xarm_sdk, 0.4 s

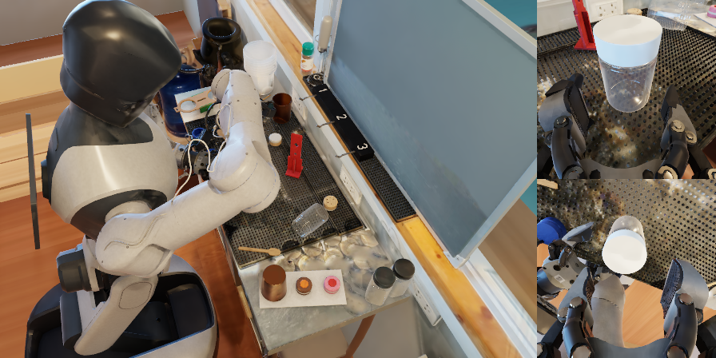R 339 51 161, 9 8 -99, 45 -89 -3, 74. L 296 78 59, 82 -57 -10, -57 -82 0, 75. Camera 106 -749 1082, 22 58 -78, 93 -36 0
right.set_servo_cartesian([338.5, 51.0, 161.5, -178.3, -6.7, 26.4])
right.set_gripper_position(524)
left.set_servo_cartesian([296.3, 77.6, 59.2, -179.8, -84.4, -34.9])
left.set_gripper_position(530)

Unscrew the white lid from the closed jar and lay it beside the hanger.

right.set_servo_cartesian([330.1, 55.7, 163.2, -179.7, -1.4, 25.1])
right.set_gripper_position(527)
left.set_servo_cartesian([295.9, 77.3, 60.7, -180.5, -84.6, -34.3])
left.set_gripper_position(540)
